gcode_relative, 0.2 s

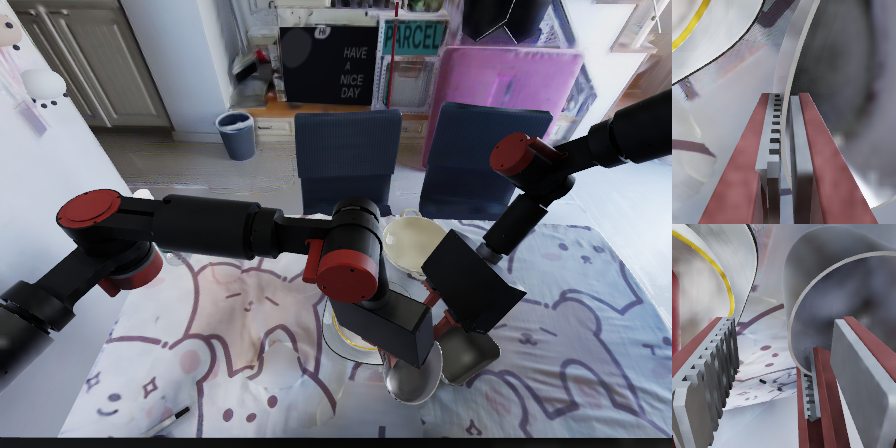R 331 -147 153, -36 49 -79, -93 -24 27, 35. L 288 -87 137, -17 -23 -96, -58 -77 28, 3. Base. Head 0 49. Camera 108 0 671, 66 0 -75, 0 -100 0

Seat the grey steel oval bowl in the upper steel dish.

T1 G91 G1 X-1.5 Y2.3 Z-2.8 A0.0 B0.0 C0.0 S25.2
T2 G91 G1 X0.0 Y0.0 Z0.0 A0.0 B0.0 C0.0 S0.0
